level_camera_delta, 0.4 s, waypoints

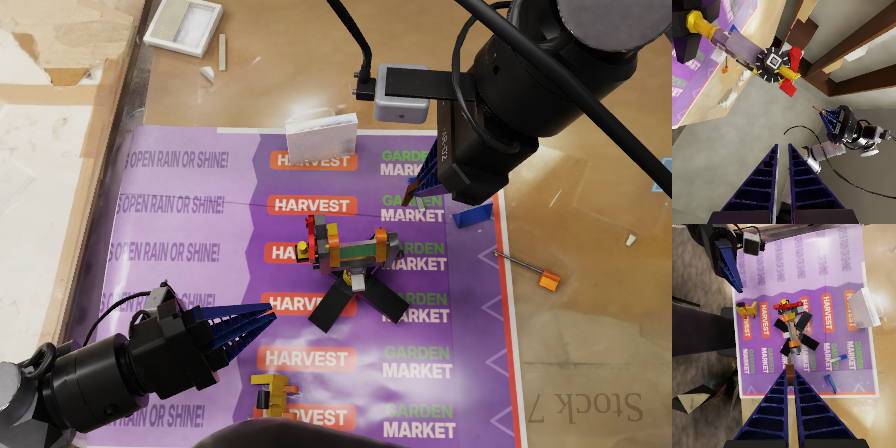R 85 511 228, -42 90 -10, 7 14 99, 9. L -81 625 121, 90 1 44, -25 -82 52, 14. Camera 862, 0 94 34, 100 0 0

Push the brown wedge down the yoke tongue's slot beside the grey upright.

R516660499516480490491 L511525472494495503501
